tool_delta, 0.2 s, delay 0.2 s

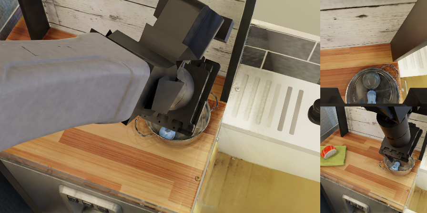R 19 562 306, 23 85 48, 91 -1 -42, 36. Camera 596, 0 86 50, 100 0 0

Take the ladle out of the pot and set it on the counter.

R498497512501501499499
